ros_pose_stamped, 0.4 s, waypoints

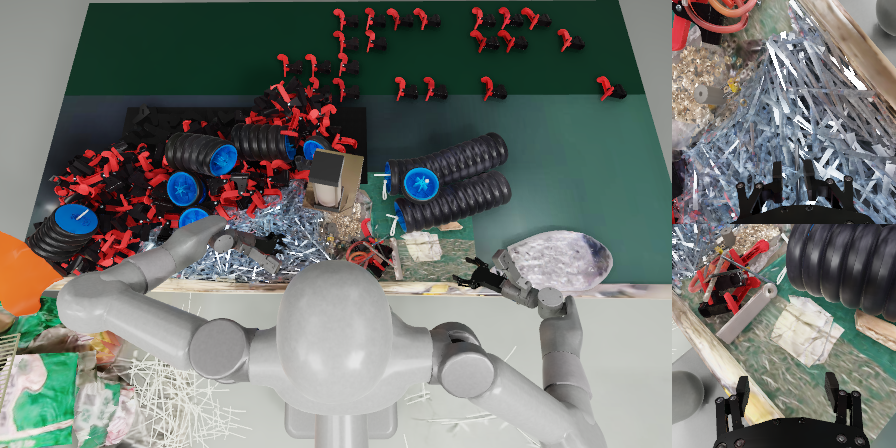R 244 -386 131, 48 68 -56, 75 -65 -15, 71. L 320 204 96, 8 -57 -82, -79 46 -40, 20. Camera 31 0 1281, 30 2 -95, 1 -100 -1
right_pose: {position: {x: 0.2436, y: -0.3856, z: 0.1308}, orientation: {x: -0.816, y: -0.336, z: -0.397, w: 0.253}}
right_gripper: {position: 0.0706}
left_pose: {position: {x: 0.3197, y: 0.2039, z: 0.0962}, orientation: {x: 0.435, y: -0.849, z: 0.285, w: 0.096}}
left_gripper: {position: 0.0198}

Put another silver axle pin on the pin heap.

right_pose: {position: {x: 0.2433, y: -0.3860, z: 0.1311}, orientation: {x: -0.816, y: -0.336, z: -0.396, w: 0.253}}
left_pose: {position: {x: 0.3221, y: 0.2067, z: 0.1176}, orientation: {x: 0.437, y: -0.847, z: 0.289, w: 0.093}}
left_gripper: {position: 0.0212}
